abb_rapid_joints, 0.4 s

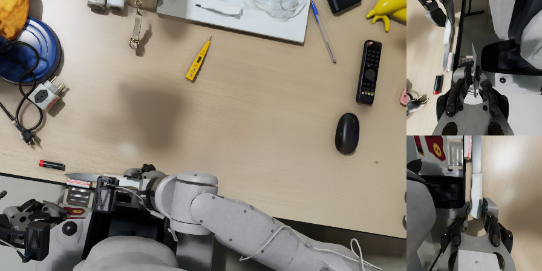R joints -67 -61 21 -114 -63 -21 67, 163 46 17, -7 46 -88, 100 5 -5, 27. L joints 114 -14 -41 -112 98 3 21, 70 188 19, 20 -78 -60, -97 -7 -23, 4. Camera 290 46 857, 1 -17 -99, 17 -97 17
T_ROB_R: MoveAbsJ [-67.1,-60.6,21.5,-114.5,-62.7,-21.1,67.5], vmax, fine, tool0;
T_ROB_R: g_MoveTo 27.1;
T_ROB_L: MoveAbsJ [113.7,-13.7,-41.3,-112.3,97.8,2.6,21.0], vmax, fine, tool0;
T_ROB_L: g_MoveTo 3.8;

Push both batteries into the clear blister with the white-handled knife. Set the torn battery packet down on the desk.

T_ROB_R: MoveAbsJ [-68.0,-60.0,20.7,-115.6,-63.8,-20.6,67.4], vmax, fine, tool0;
T_ROB_R: g_MoveTo 0.0;
T_ROB_L: g_MoveTo 2.4;
